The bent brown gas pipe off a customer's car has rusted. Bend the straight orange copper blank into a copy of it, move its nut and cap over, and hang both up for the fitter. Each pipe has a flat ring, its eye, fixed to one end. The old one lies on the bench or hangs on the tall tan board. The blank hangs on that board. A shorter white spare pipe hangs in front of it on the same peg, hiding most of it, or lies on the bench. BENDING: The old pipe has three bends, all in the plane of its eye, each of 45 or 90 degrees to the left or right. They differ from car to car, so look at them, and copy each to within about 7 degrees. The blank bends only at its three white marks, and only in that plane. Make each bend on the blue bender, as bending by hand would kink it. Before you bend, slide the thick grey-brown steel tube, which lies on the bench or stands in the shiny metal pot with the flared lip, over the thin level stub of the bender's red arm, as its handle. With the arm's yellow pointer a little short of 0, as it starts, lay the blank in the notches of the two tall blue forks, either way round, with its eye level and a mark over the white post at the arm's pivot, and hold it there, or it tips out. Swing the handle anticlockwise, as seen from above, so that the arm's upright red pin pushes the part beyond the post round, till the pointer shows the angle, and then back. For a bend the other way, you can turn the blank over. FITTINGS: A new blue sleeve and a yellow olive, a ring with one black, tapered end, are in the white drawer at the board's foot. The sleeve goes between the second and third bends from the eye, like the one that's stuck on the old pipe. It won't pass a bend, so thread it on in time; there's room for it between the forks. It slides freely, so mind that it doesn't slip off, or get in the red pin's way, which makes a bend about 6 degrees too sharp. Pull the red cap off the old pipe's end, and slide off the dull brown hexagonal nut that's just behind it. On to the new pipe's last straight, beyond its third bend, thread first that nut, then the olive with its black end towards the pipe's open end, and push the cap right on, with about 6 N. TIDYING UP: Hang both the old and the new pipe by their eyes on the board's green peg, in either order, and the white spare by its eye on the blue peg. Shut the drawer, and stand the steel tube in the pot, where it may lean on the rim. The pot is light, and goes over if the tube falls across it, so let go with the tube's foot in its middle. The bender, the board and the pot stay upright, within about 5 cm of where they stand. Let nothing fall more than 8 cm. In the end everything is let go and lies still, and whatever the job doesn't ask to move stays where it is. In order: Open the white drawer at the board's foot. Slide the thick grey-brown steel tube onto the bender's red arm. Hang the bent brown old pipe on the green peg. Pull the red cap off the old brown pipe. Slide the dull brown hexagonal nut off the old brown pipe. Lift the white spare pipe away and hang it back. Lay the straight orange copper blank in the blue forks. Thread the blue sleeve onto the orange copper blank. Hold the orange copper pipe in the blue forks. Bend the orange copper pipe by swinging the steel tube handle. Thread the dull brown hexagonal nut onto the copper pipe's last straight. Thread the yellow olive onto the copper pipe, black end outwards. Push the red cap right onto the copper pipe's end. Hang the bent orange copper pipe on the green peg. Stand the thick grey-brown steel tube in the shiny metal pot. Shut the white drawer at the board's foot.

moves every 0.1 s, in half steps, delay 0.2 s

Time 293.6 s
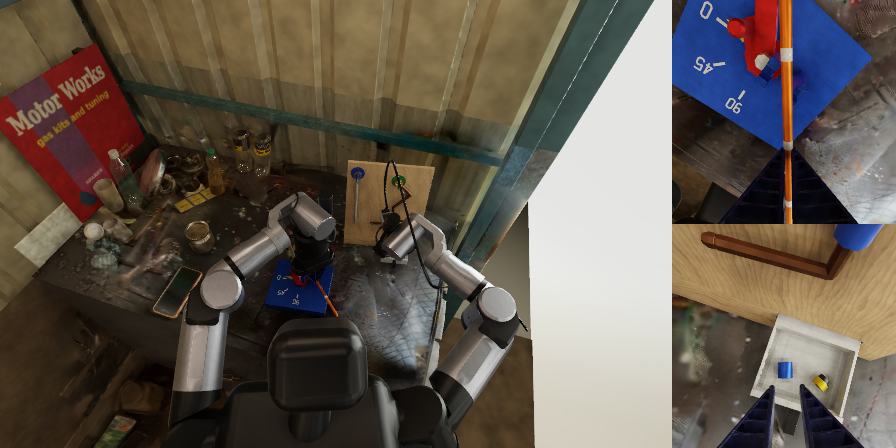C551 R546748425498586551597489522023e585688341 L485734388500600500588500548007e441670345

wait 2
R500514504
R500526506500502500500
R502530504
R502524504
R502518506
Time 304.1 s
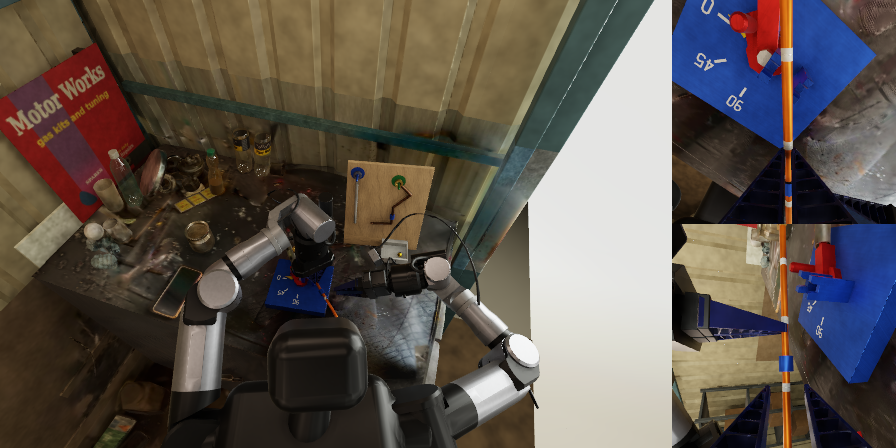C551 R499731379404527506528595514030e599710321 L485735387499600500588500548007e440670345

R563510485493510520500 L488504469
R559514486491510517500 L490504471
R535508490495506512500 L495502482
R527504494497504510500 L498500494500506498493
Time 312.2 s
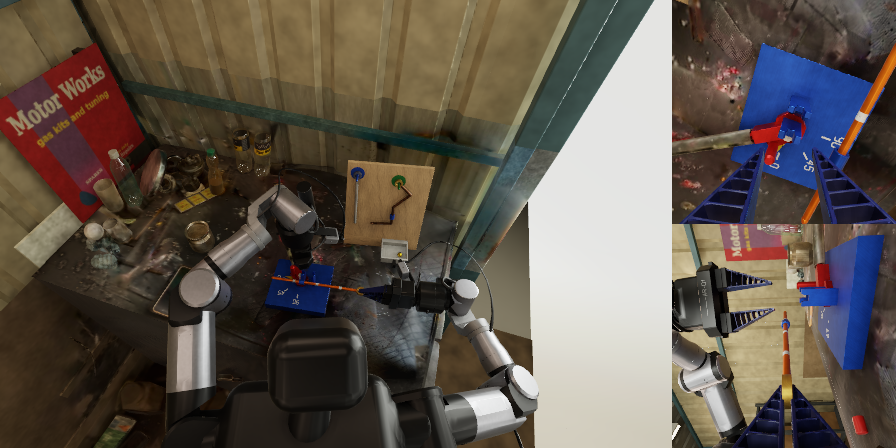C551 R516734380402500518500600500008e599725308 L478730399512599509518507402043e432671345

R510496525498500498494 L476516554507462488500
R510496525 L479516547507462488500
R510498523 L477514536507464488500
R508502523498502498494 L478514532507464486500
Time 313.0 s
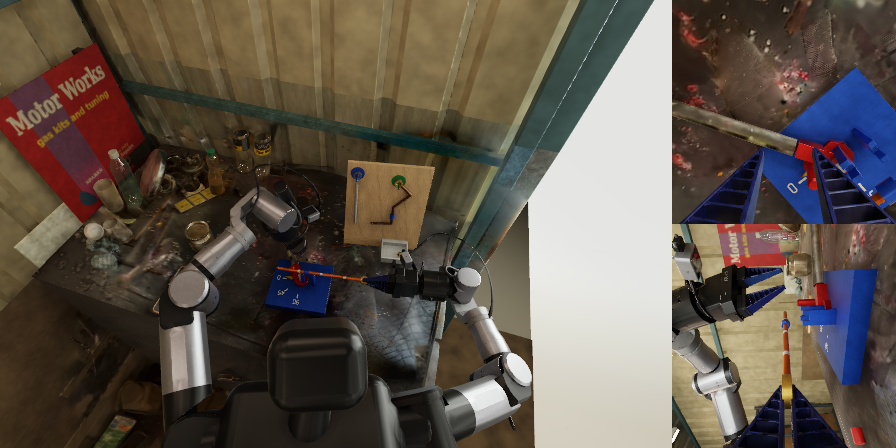C551 R520733388402502518502600499008e597723315 L471734417520594528565509425043e424675346

R503510508 L480516525505466488500
R503512508 L478516526507464488500
R501510508 L478516524507466488500
R501512508 L478516523507466488500
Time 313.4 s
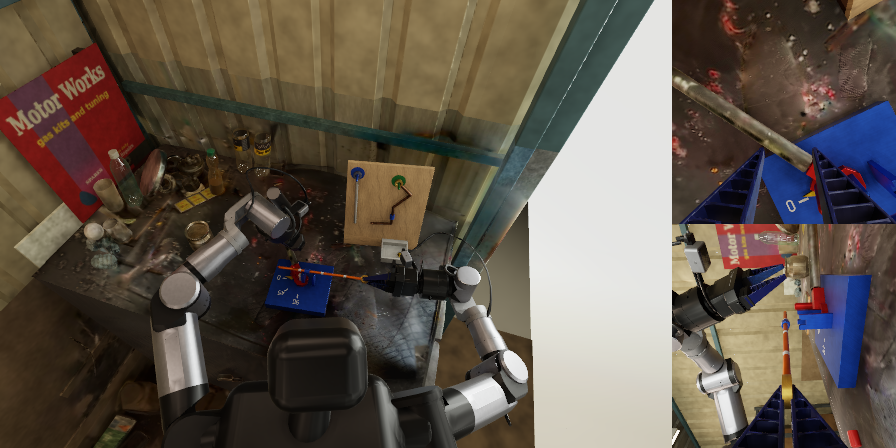C551 R520734390402502518502600499008e596724317 L468736423520590538583505445043e419676345

R502508504 L478516524507464488500
R502504502 L480516523507466488500
L478516524507466488500
L478516524507464488500e488520501
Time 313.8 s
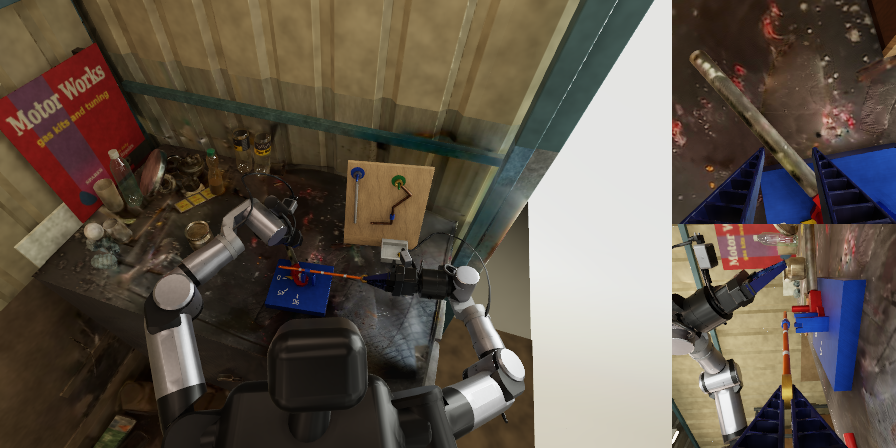C551 R520735391402502518502600499008e595724318 L465738428517587547594500465043e415677345

L478516524507464488500e492522501
L482518521505466486500
L484516521507466486500
L482518523507466488500
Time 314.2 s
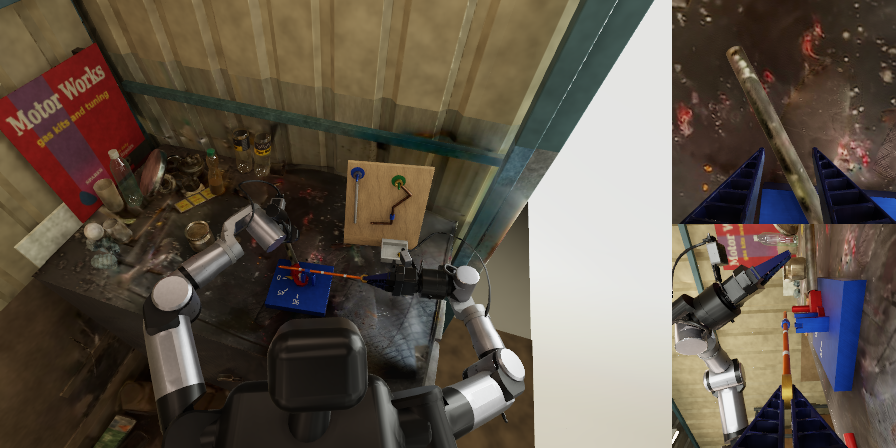C551 R520735391402502518502600499008e595724318 L460740434510582556599491495043e413680345

L491512511502482494500
L491510511502482494500
L487510515505476492500
L487514513503480492500
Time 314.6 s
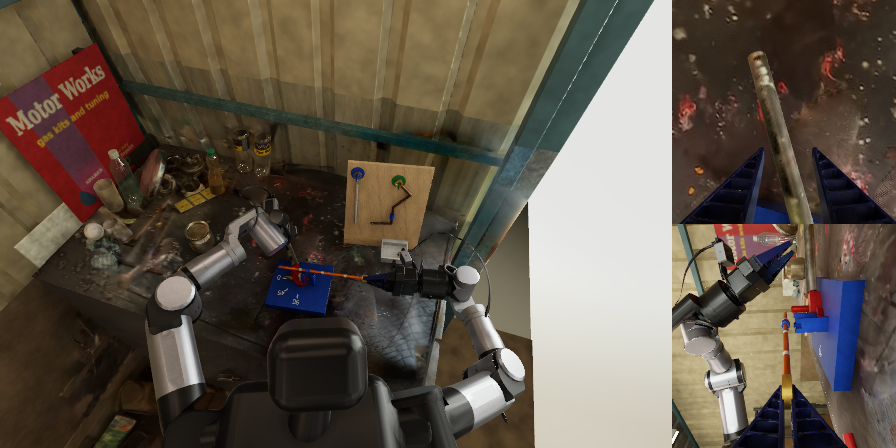C551 R520735391402502518502600499008e595724318 L457742438505579561598484514043e414682345

L491510507500488496500
L491508507502490496500
L491508507502488496500
L489510507502486496500
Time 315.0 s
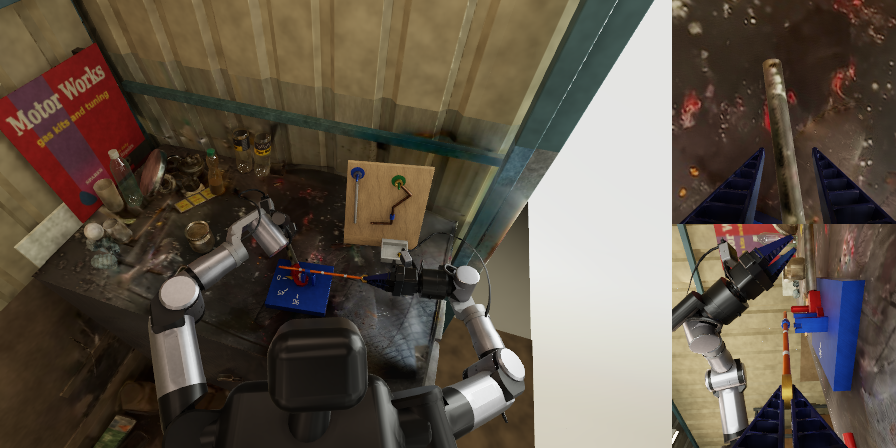C551 R520735391402502518502600499008e595724318 L456743440501577563594478525043e415683346

L489510509502486496500
L489510509502486496500
L492508505500490498500
L496506500
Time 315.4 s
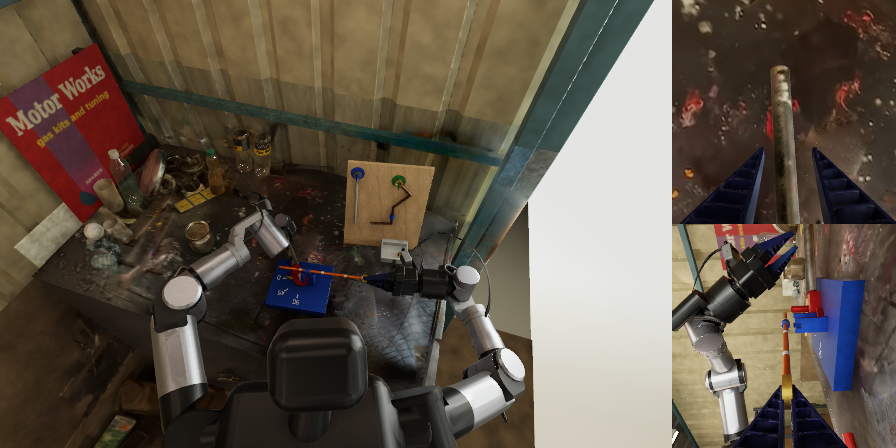C551 R520735391402502518502600499008e595724318 L454744442497576565591475533043e416684346

L496504500
L498504500
L498504498
L498504498
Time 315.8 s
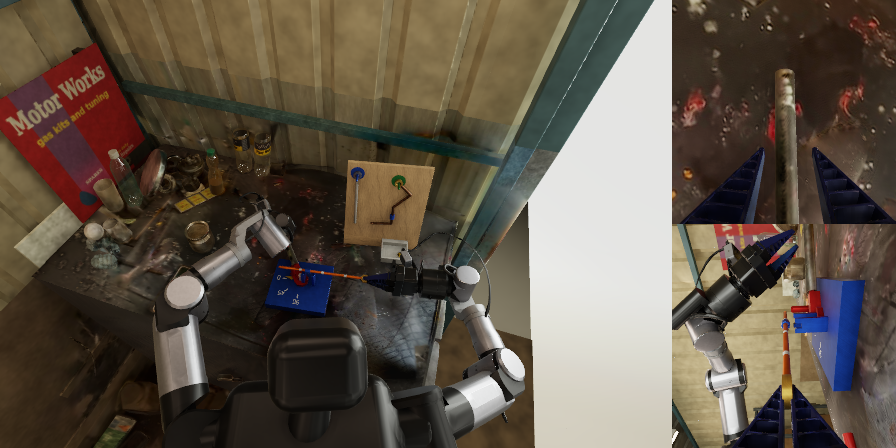C551 R520735391402502518502600499008e595724318 L454745443496576565590474536043e417684346

L498504500
L496502500
L496504500
L498504498
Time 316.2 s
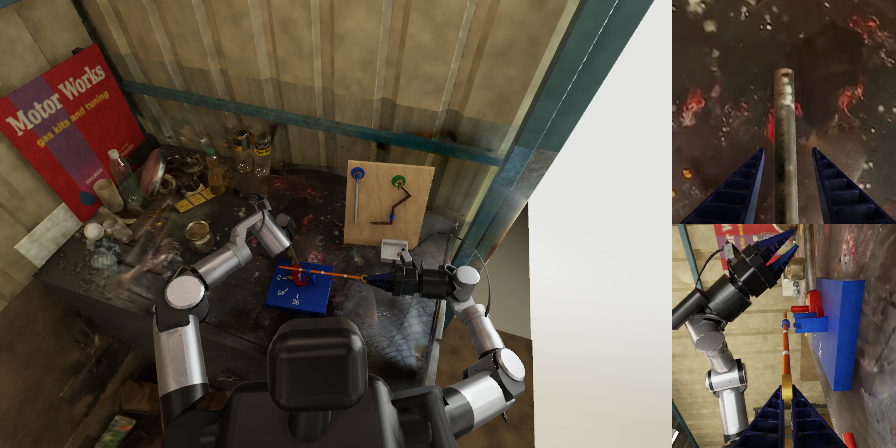C551 R520735391402502518502600499008e595724318 L454745443496576565590474536043e417684347

L498504498
L498504498
L496502500
L496502500
L496502500
L496502500
L496502500
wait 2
R504500500498500500494 L497520514
R506502502496498500494 L496534528
R506500502 L501530520
R502506502 L499522518
R500510500 L503522518
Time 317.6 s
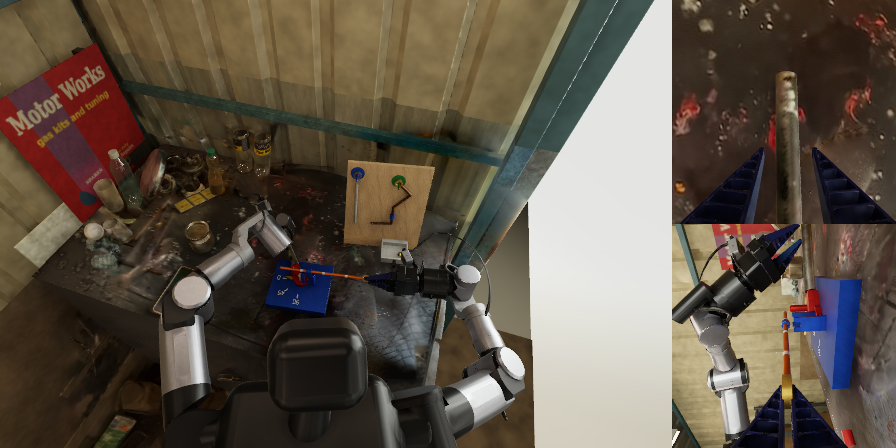C551 R521736391402503517503600498008e594724319 L453749446495576565590475536043e420687347

R498510500 L503522516
R498510500 L503510508500500498460
R498514500 L504502502500500498460
R498516500 L506498500500500498471
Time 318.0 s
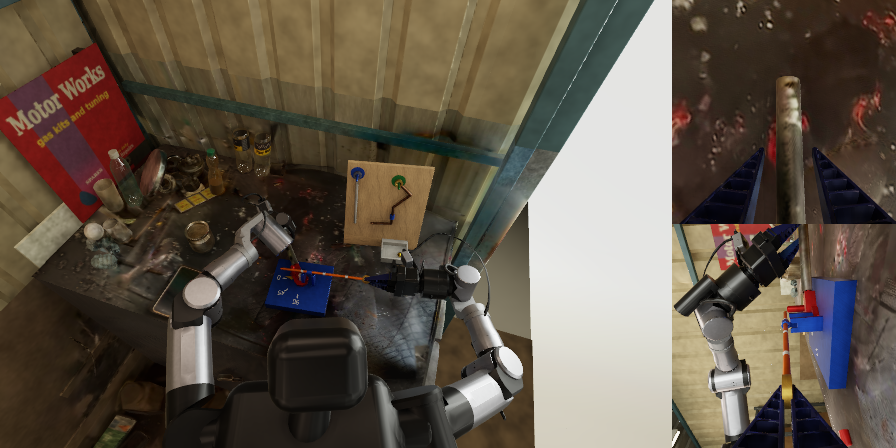C551 R521737391402503517503600497008e594724319 L453753449495576565590475536043e424690348

R500514500 L506498500500500498479
R500512500 L506498500500500498479
R496508504 L506498500502500498479
R491504507500496502494 L506498500
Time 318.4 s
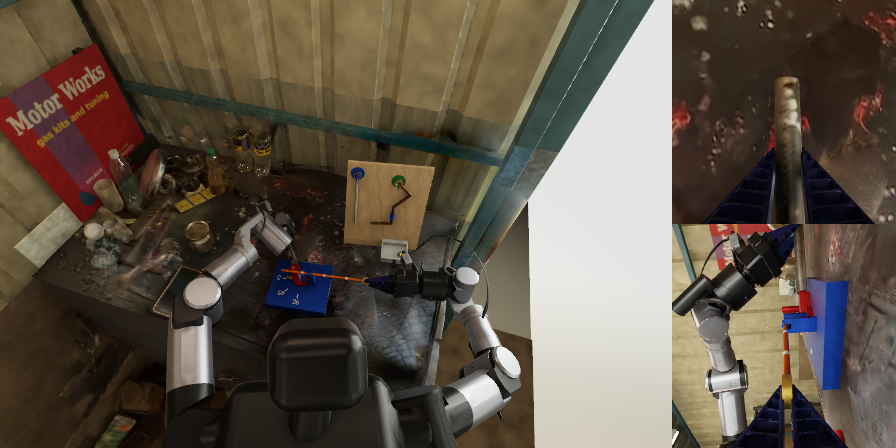C551 R521740392402503517503600497008e593725320 L452753449495576565590475536022e424690348

R491502507 L504500500
R496502504
hold
hold
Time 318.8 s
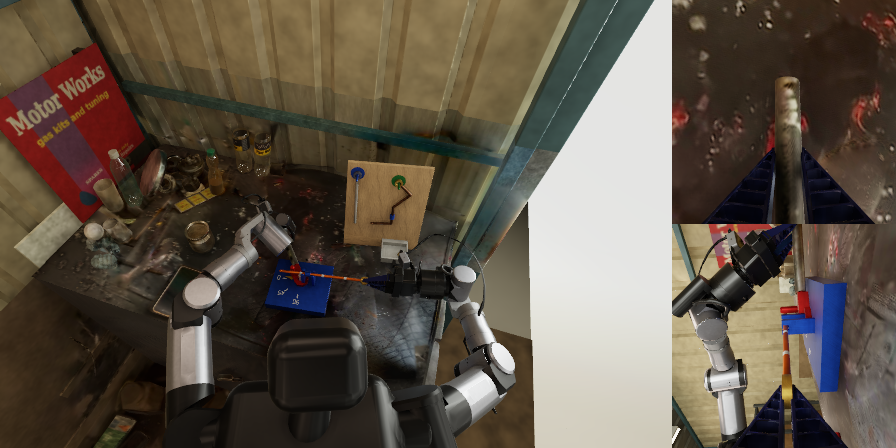C551 R520741393401502516502600497008e591726322 L453753449496576565589474536022e424690348

hold
L473500488500484500490
L446500474500468500490
L436500463498462500490
L437500459496464500490
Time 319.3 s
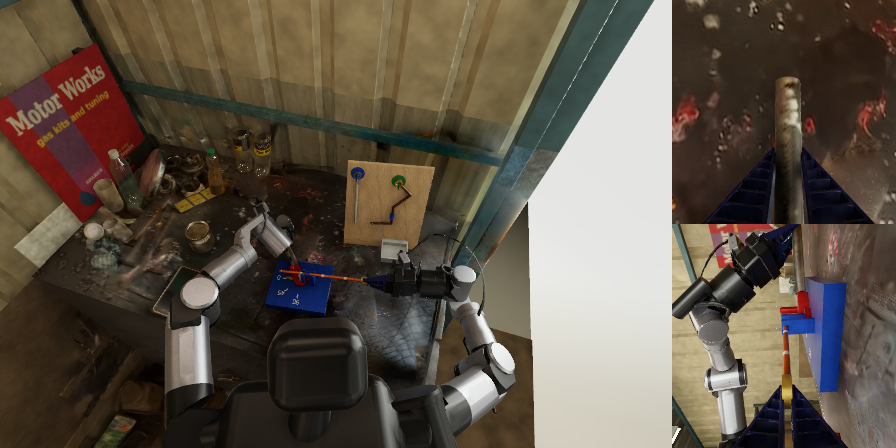C551 R520741393401502516502600497008e591726322 L449753448491576565586473544022e422690348

L460500473496478502490
L464502469494478500490
L449502454494468498490
L462502465494478498490
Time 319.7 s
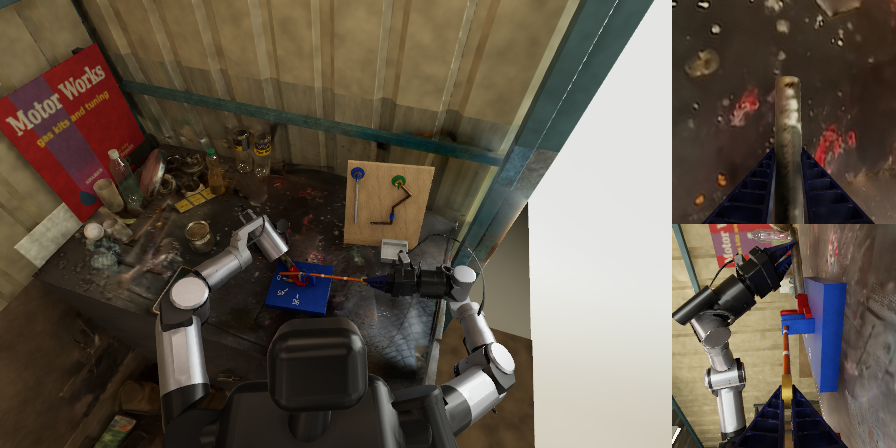C551 R520741393401502516502600497008e591726322 L439753441478577560574473562022e417687347

L467502464494478498490
L456502447492466495490
L469502460494476498490
L473504458496478498490e478504494
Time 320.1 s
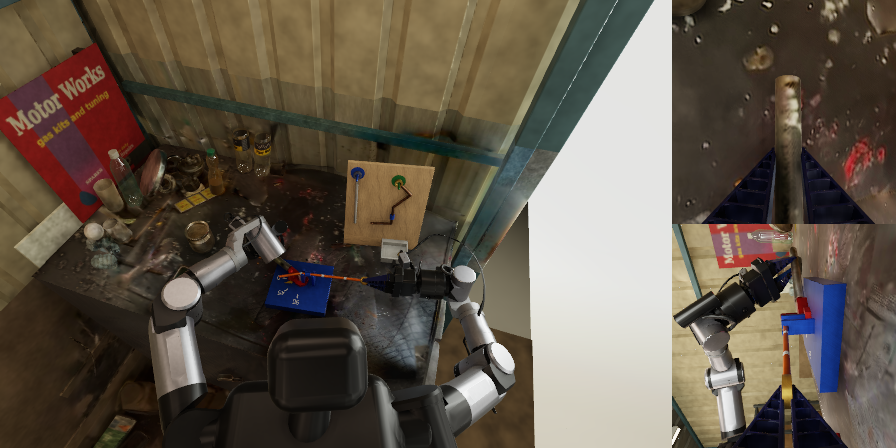C551 R520741393401502516502600497008e591726322 L432753434470580552559473576022e413686346

L464504441494468496490e471504490
L475504456494478496490
L479504454496478496490
L473504436494468494490
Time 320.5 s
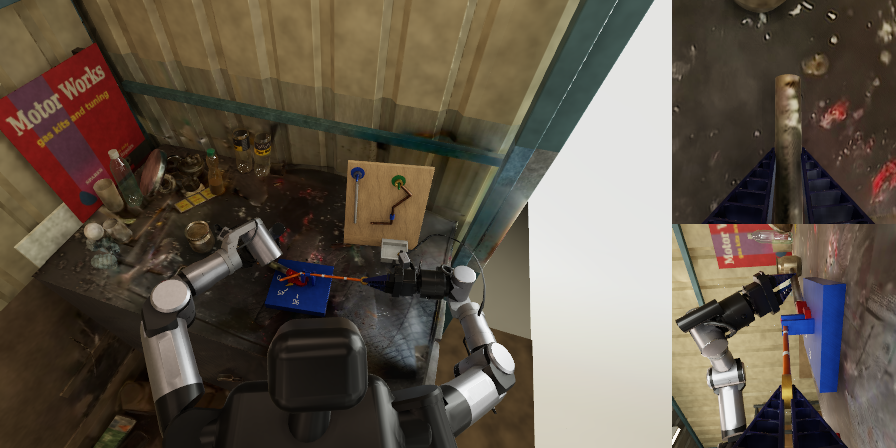C551 R520741393401502516502600497008e591726322 L426753425463582544543473586022e409685344

L481504453494478496490
L485504451496478496490
L483506433496468494490
L487506451496478496490
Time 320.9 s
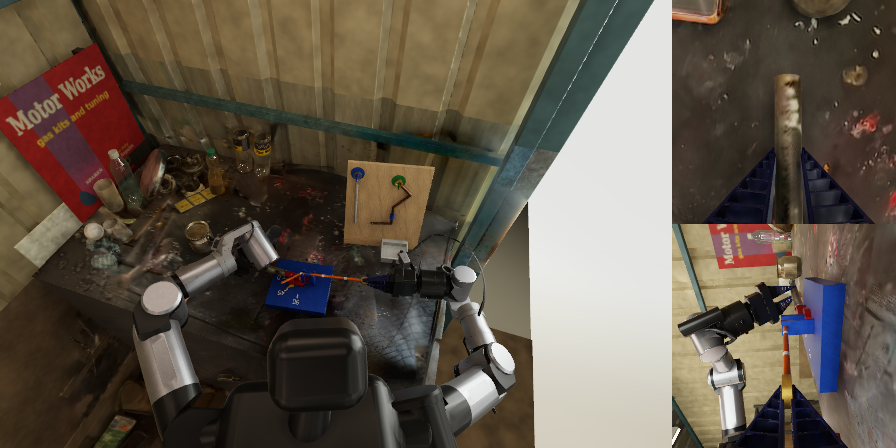C551 R520741393401502516502600497008e591726322 L422753416459584536526473593022e405684343

L494504449496478496490
L493506429497466492490
L496506450496478494490
L500506448496480496490
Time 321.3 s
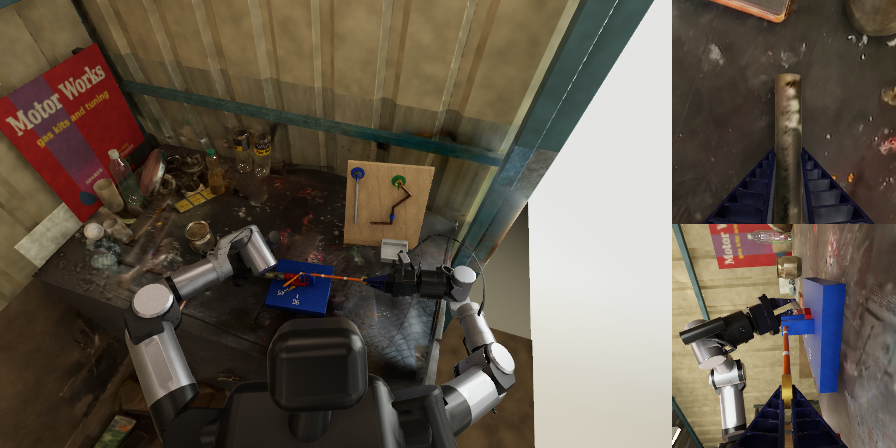C551 R520741393401502516502600497008e591726322 L420753407457585529510472596022e402683341

L503506428496468494490e489480489
L504506446496478496490e493476491
L508506448496480496490
L513506431499470492490
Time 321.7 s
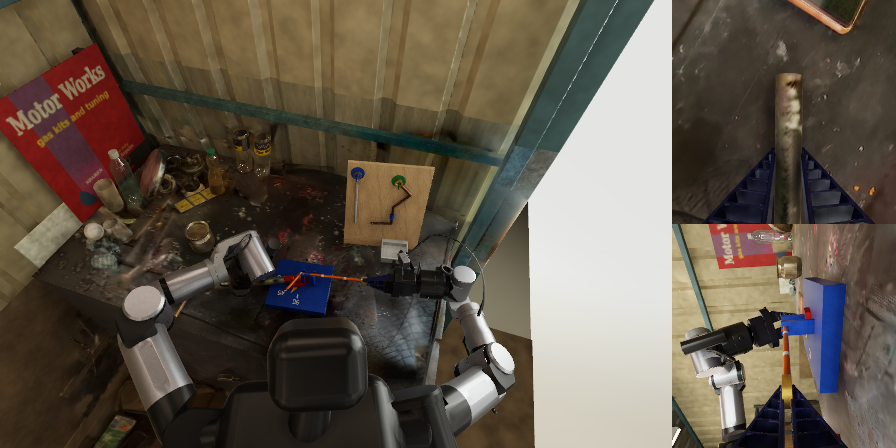C551 R520741393401502516502600497008e590726322 L420753395456588519486472595022e399681339

L512506449496480494490
L516506451496482496490
L523506435498470494490e502474494
L522506441498476494490e504468494
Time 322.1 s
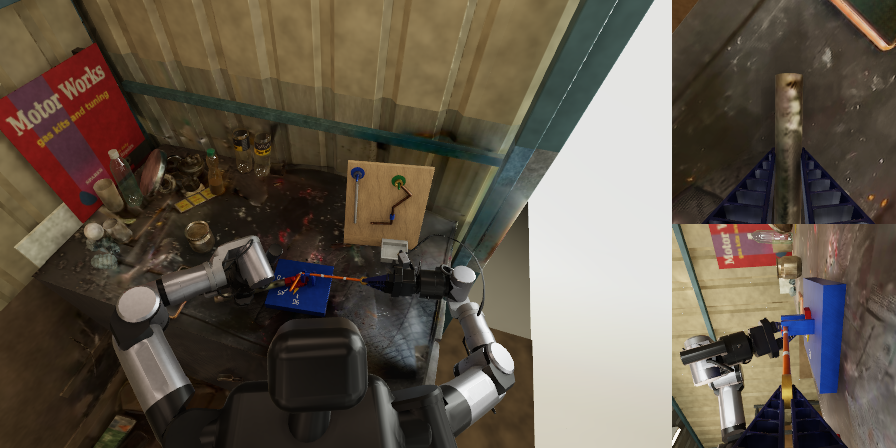C551 R520741393401502516502600497008e590726323 L422753385457590513469472591022e398679338

L517506457498484496490
L519506463498486496490
L519506463498484496490
L514506473496492498490e506486498
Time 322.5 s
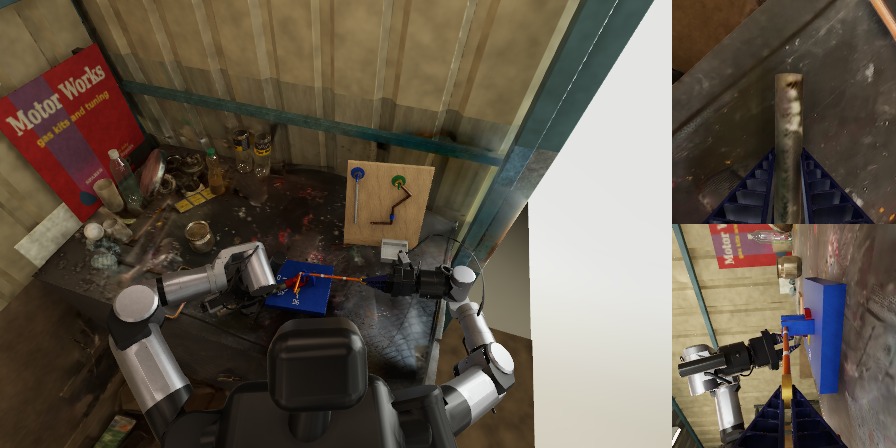C551 R520741393401502516502600497008e590726323 L425753376459591507453472584022e398675337

L509506483e506486500
R504498498 L505506486
R504498498 L507506488
R504498498 L491506515494516502490
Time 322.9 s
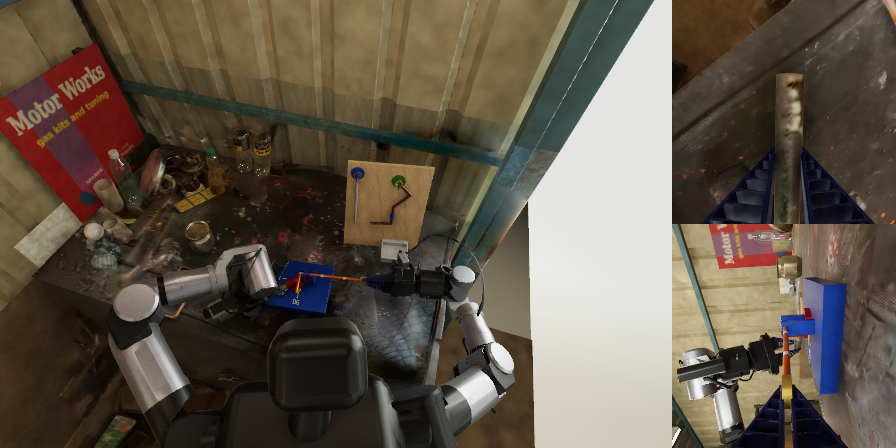C551 R520741393401502516502600497008e590726323 L426753374459591505448472581022e399673336

R504498498 L477506540492532505490
R504498500 L482504533498520504490
R504500500 L483502537498520506490
R504500500 L478502557497532508490e512496505
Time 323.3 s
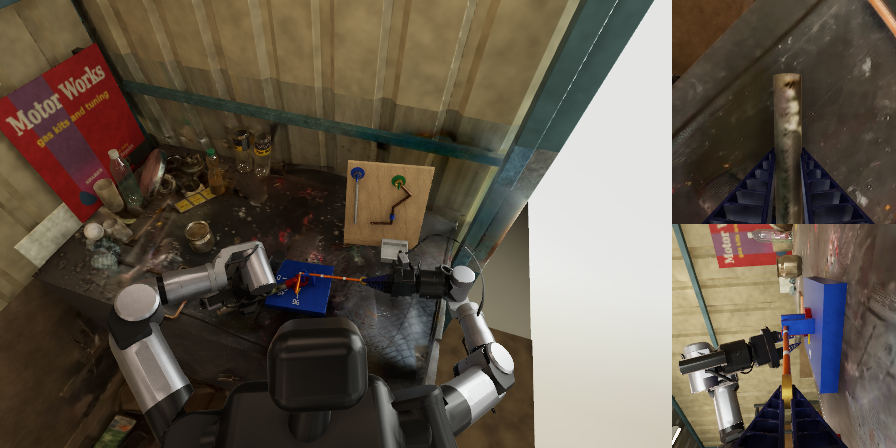C551 R520741393401502516502600497008e590726323 L424753378459591508460474588022e399673337

R504498500 L485502539498518504490e510492503
R504498500 L489500539498520506490
R504500500 L486500561499530508490
R504500500 L491500541500520506490
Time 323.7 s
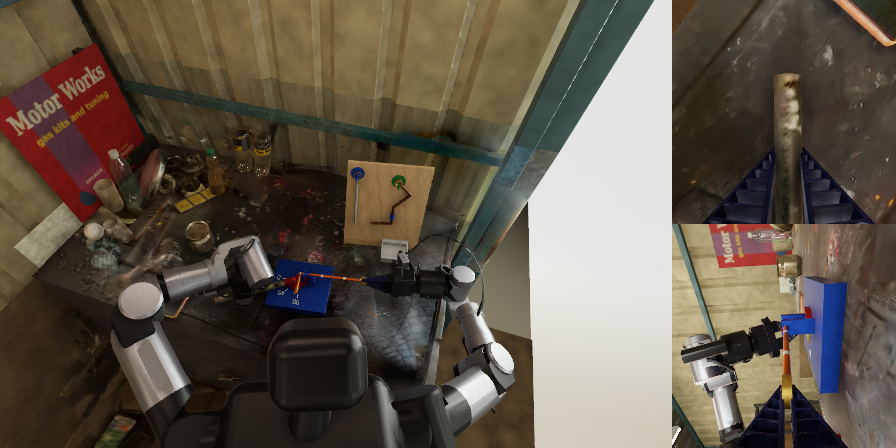C551 R520741393401502516502600497008e590726323 L421753387457589514476474594022e400673337

R502478496 L495502542500520506490
R503458492500504498494 L496502560499532508490
R502464496 L497502540500520504490
R518466497 L501502540500520506490
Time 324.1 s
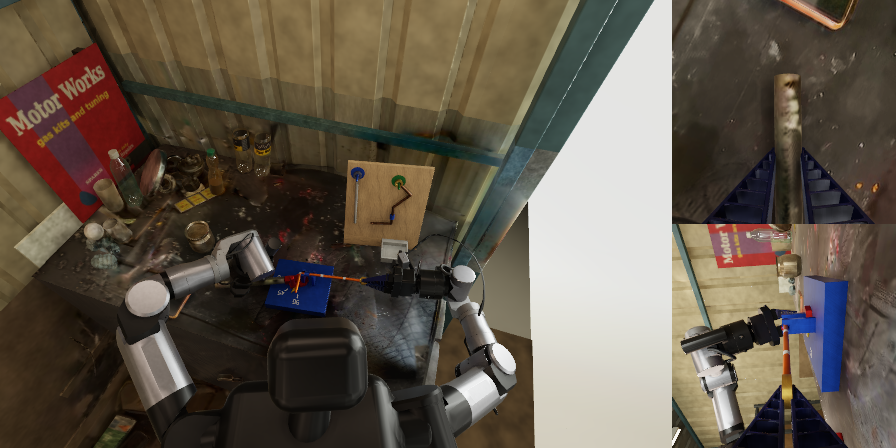C551 R520739392401503516502600497008e592725322 L420753398457587522496474596022e402674339

R534454496 L506502561499530510490
R526462500 L503502542500518506490
R532470498 L507502541502520504490
R549462493 L514502557502532506490
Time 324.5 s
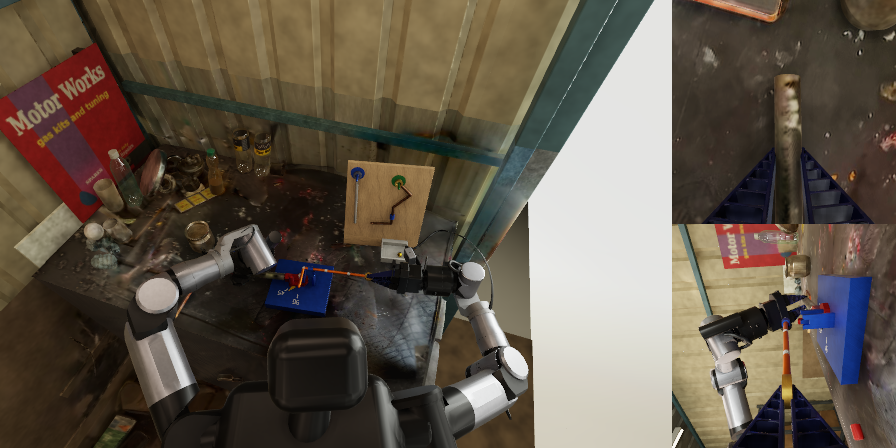C551 R523731391401503517502600497008e596721319 L420753408457585530514474595022e405676341

R540468501 L509502541500520506490
R514490503484504503494 L513502539502520506490
R504500502468502506494 L522502556503532508490e517522511
R504502502480502503494 L515504537502520504490e511520509
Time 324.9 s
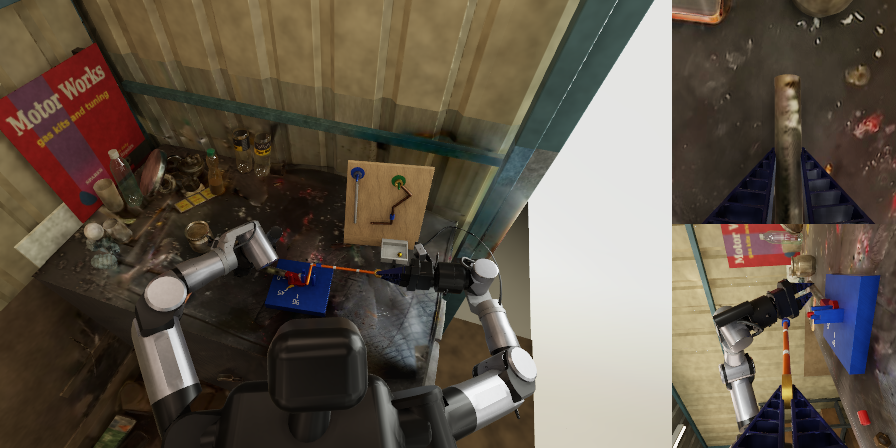C551 R529725390401503517502600498008e598718318 L422753417460584537529474592022e408677342

R504498504455502509494 L520504535502520502490
R504498504419504514494 L530500554504532506490
R504502504449504508494 L521502536502520506490
R504502504449504508494e498508496 L526502534502520504490
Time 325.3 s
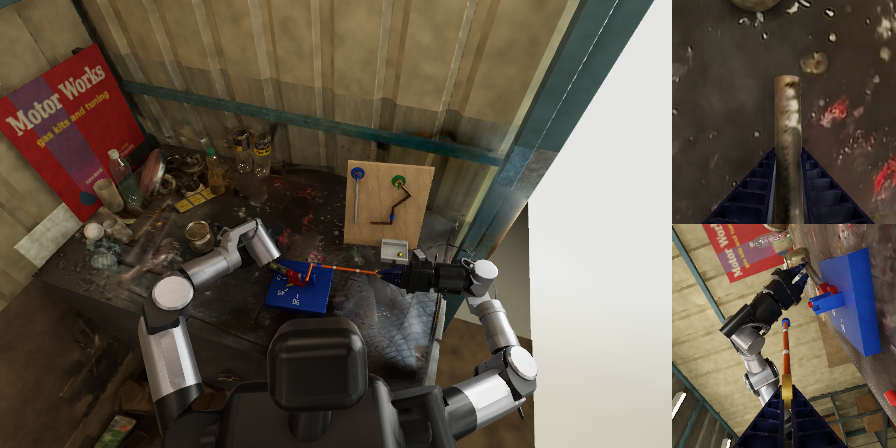C551 R529725389401502516496593463008e599717318 L427753427465581547550473583022e411680344

R502500504419502514494e498510496 L537502547504532506490
R502498504449502508494 L526502532504520504490
R504498504449504508494 L530502528504520504490
R504498504419504514494 L545500541504532506490
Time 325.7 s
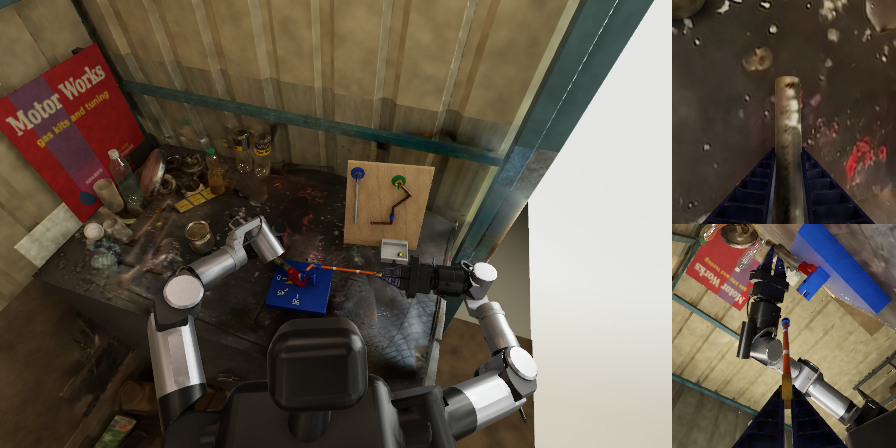C551 R529726389401502517489567427008e599717317 L433753435471579554564474572022e415682346

R504504502407502515494e505502488 L557502546504536504490
R502502502409502515494e505506484 L559502542504536502490
R502498504411504516494 L562502537502536500490
R504498502409504515494 L564502533500536500490
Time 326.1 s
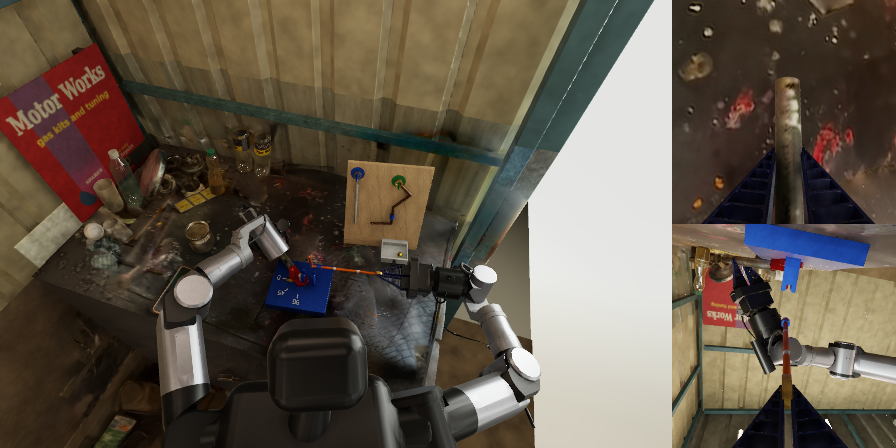C551 R529726389401502517484511402008e600716315 L443753444482576562580474554022e420685347

R502502500409504515494e511494481 L537502517500520500490
R502504500409502515494e509498481 L510502503e502512500
R502498502409504515494
R504498504409504515494
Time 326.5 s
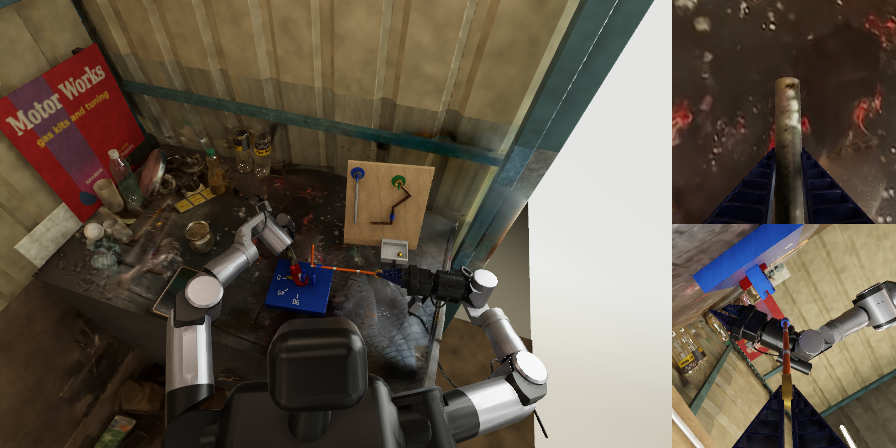C551 R529726389401502517485444419008e603714312 L452753449495576565589474537022e424688348

R502502500409502515494e509486489
R500502500407502515494e507492490
R502496504435504511494
R504498502457502507494
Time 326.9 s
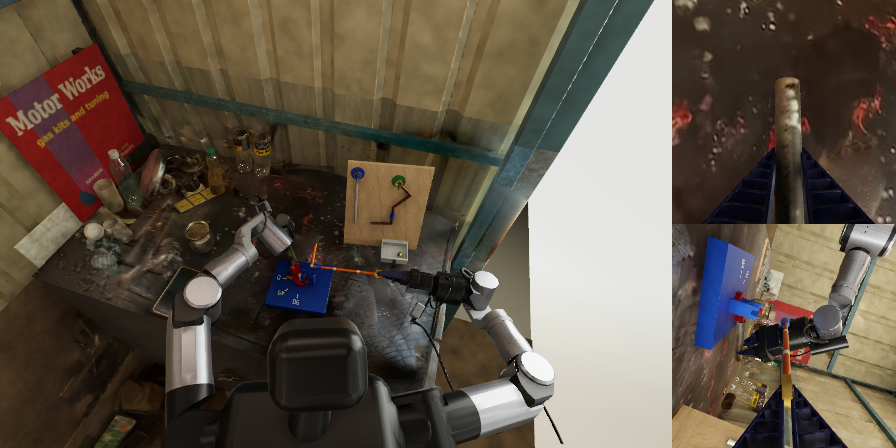C551 R530726389402502517492406467008e605711310 L452753449495576565589474538022e424689348

R473508508480502503494
R445516514e483542509
R431518513e475556512
R437512517
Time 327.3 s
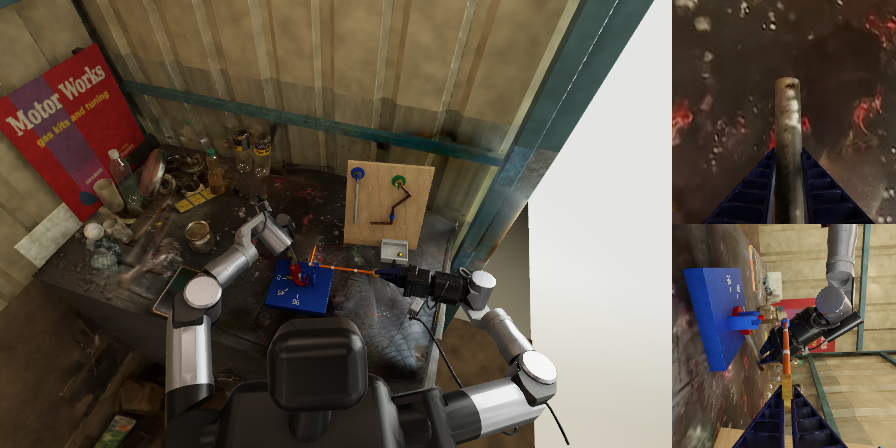C551 R528726390402502519498400502008e605709310 L452753449495576565589474538022e424689348

R443512516
R449514510
R459510509
R479504507500500498494
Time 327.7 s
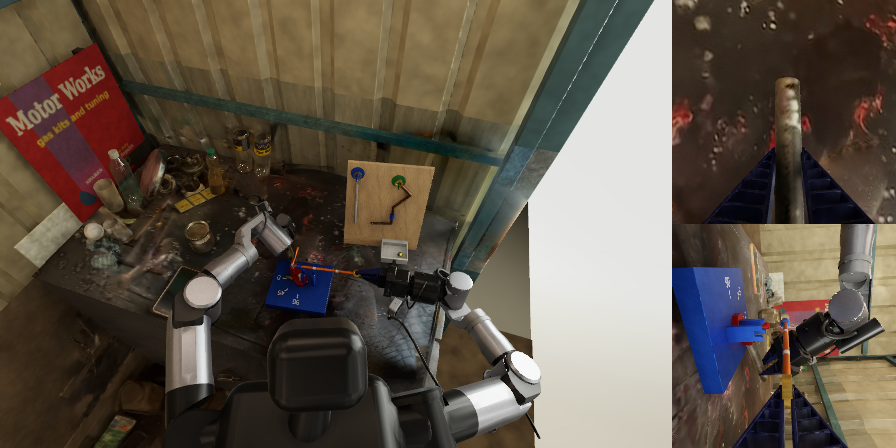C551 R513731393402502518498400502008e600718313 L452753449495576565589474538022e424689348

R485508507
R485512509e485520507
R483512509e486522505
R491506509
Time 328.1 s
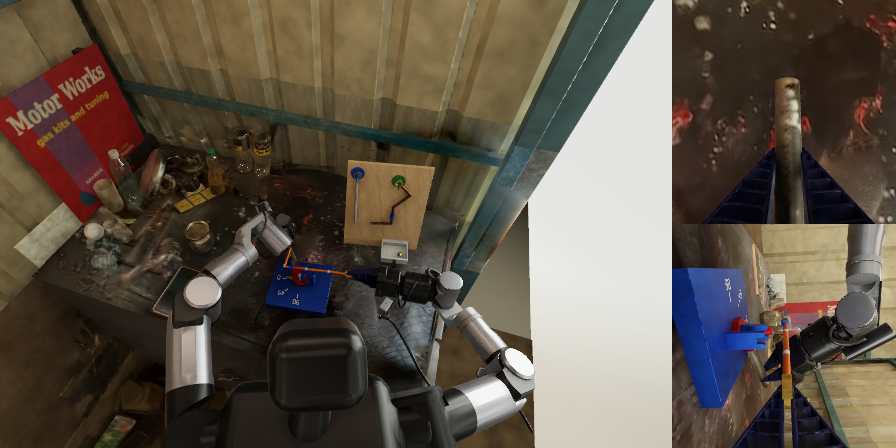C551 R507733393402503517497400502008e598720315 L452753449495576565589474538022e424689348

R493506510
R493508508
R493508508
R493508508
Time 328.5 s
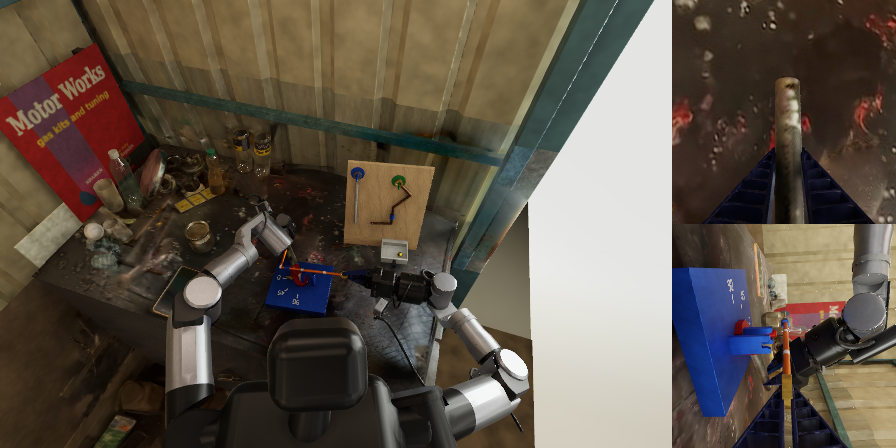C551 R505734394402503517498400502008e596723316 L452753449495576565589474538022e424689348

R493506508
R498504506
R502502506
R504500506
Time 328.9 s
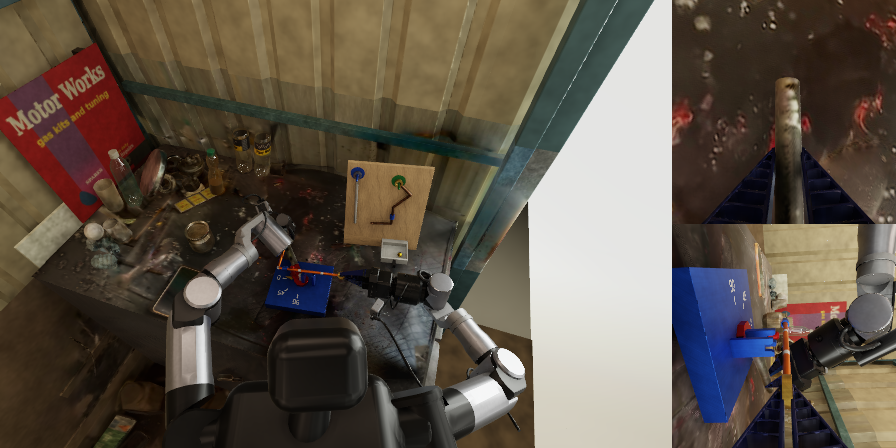C551 R503736394402503517498400502008e595724317 L452753449495576565589474538022e424689348

R504500506
R504500506
R504500506
R504500504
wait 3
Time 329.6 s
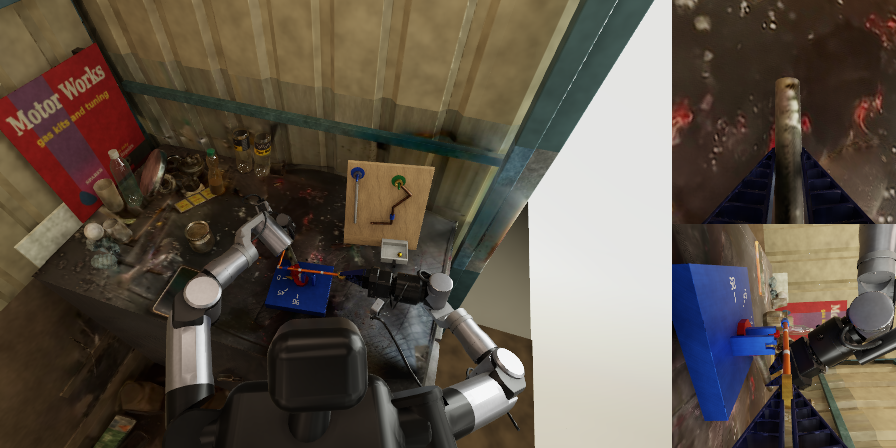C551 R503736395402503518497400502008e595725317 L452753449495576565589474538022e424689348

R500508502502500500494
R498516502504502500494
R498512500
R500512500
R500512500
R498514498502500500494
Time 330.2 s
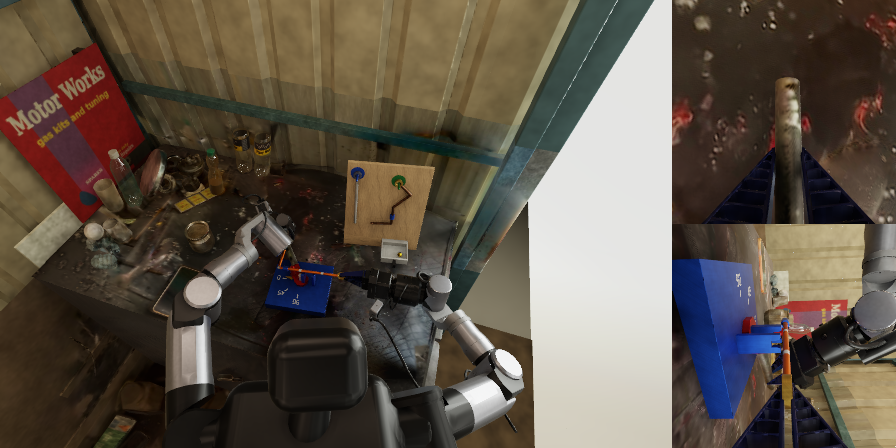C551 R503738395402503519497400500008e594726317 L452753449495576565589474538022e424689348

R500512498
R502514502
R502514504498496500494
R502512504
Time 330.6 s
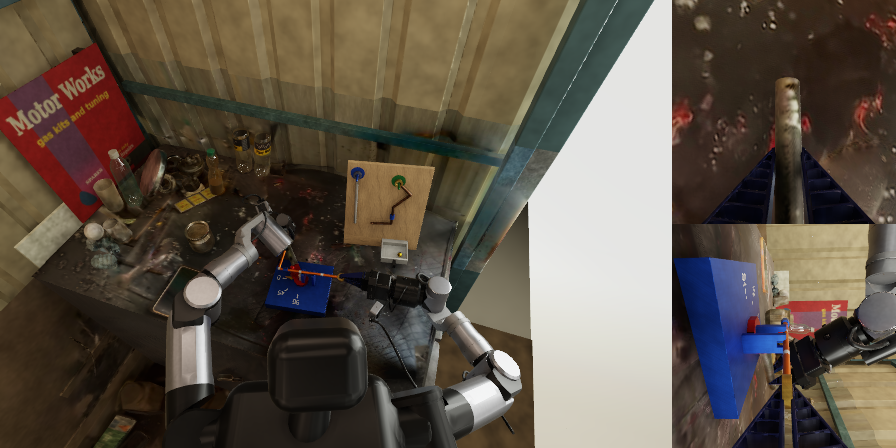C551 R502740395402502519497400499008e594727317 L452753449495576565589474538022e424689348

R500504504
hold
hold
hold
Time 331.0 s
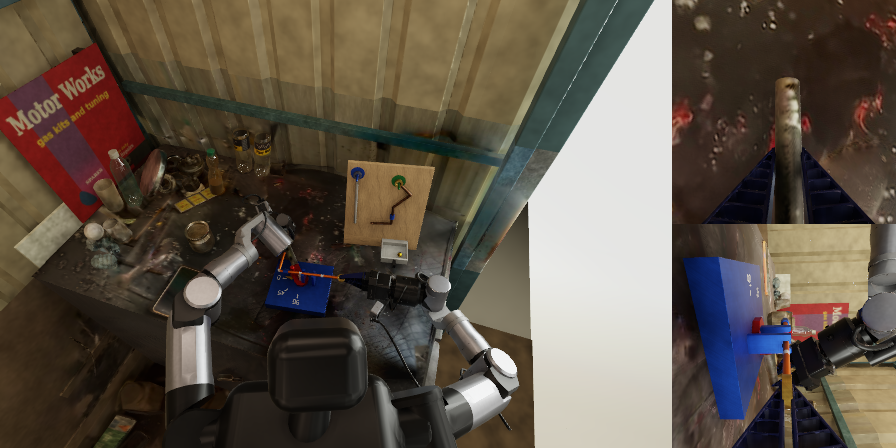C551 R502741395401502517497400500008e592728318 L452753449495576565589474538022e423689348

hold
L473500488500484500490
L446500476500468500490
L438500465498464500490
L439500461498464498490
L439500456494464498490
L441500452492464497490
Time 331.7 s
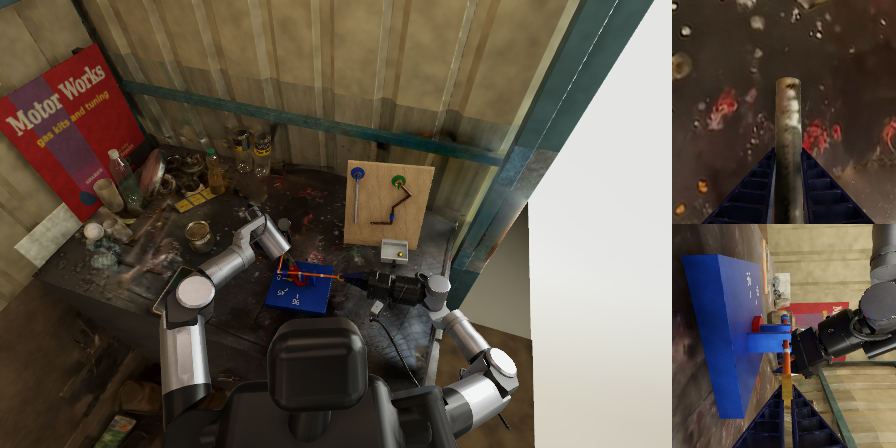C551 R502741396402502517498400500008e592728318 L444753445484576563581473553022e420687347

L444502446494462496490
L448502444494464494490
L454502441494464494490
L456502437494462494490
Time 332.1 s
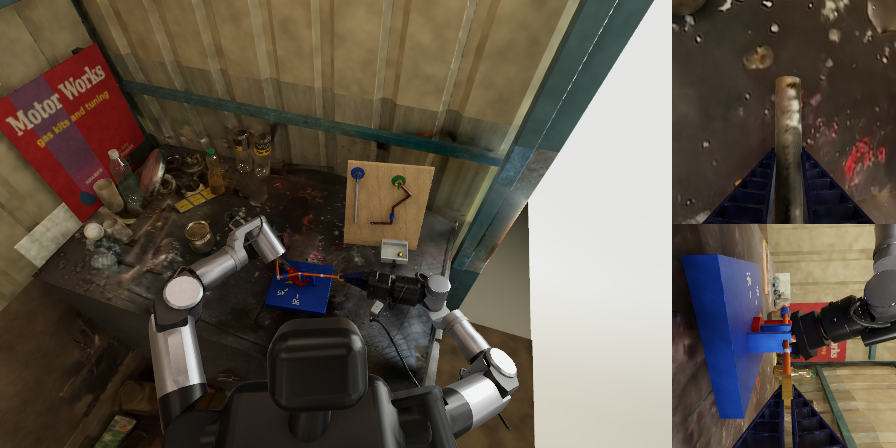C551 R502741396402502517498400500008e592728318 L433753435471579554562473573022e415684346

L464502439494466496490e471504490
L470502442494470496490e473506490
L479504454496478494490
L484504465498482496490
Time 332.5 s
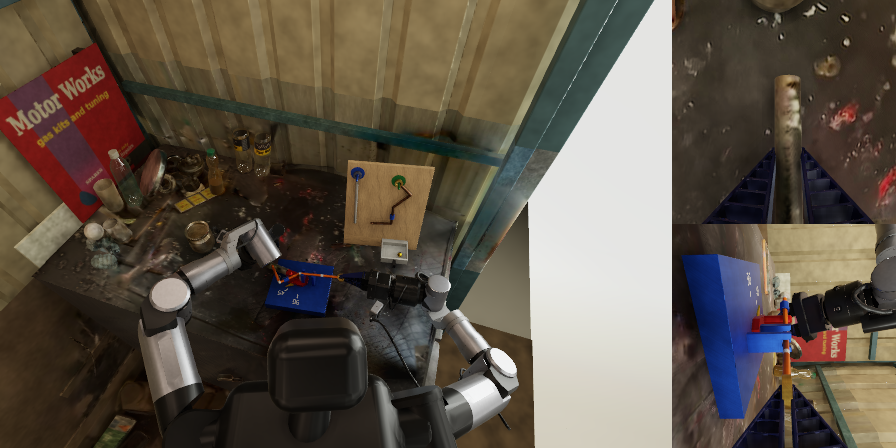C551 R502741396402502517498400500008e592728318 L424753422461583541538473589022e409682344

L486504467498482498490
L486504465498484498490
L492504477498490498490
L495504490
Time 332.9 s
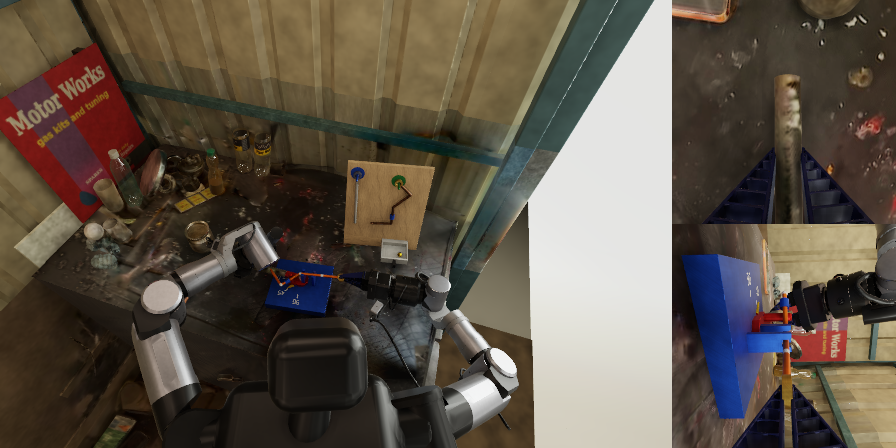C551 R502741396402502517498400500008e592728318 L422753416459584536527473593022e406682343

L494504496
L494504496
L504504522498514504490
L513504549500528506490
L521502564504532506490
